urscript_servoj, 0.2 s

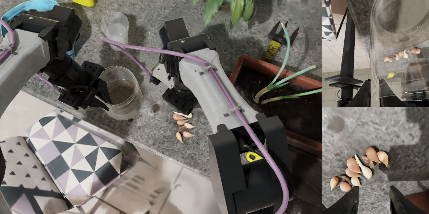R joints 22 120 91 -62 4 -34, 368 -92 66, 2 -8 -100, 84 -54 6, 34. L joints -8 113 86 -71 34 -69, 321 90 119, -19 -54 -82, 90 -43 7, 9. Camera 78 -56 854, 32 3 -95, 10 -99 0
servoj([0.3898, 2.0946, 1.5928, -1.0802, 0.0775, -0.5996]) # right
rq_move(158) # right
servoj([-0.1396, 1.9726, 1.4994, -1.2399, 0.5903, -1.2061]) # left
rq_move(231) # left

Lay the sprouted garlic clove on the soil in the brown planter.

servoj([0.3877, 2.1317, 1.5793, -1.0975, 0.1027, -0.8303]) # right
rq_move(172) # right
servoj([-0.1394, 1.9743, 1.4898, -1.2518, 0.5714, -1.2199]) # left
rq_move(255) # left
